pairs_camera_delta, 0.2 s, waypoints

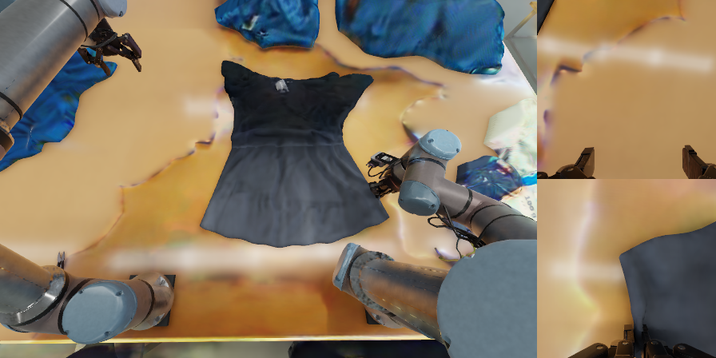R 388 52 769, 0 42 91, -100 6 -3, 9. L -447 -334 680, 0 39 92, -98 16 -7, 87. Camera 759, 0 -39 -92

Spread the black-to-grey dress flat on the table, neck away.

R: position x=+0 y=+0 z=+0 rotation rx=+0.0 ry=-0.1 rz=-0.3 grip=+39 | L: position x=+0 y=+0 z=+0
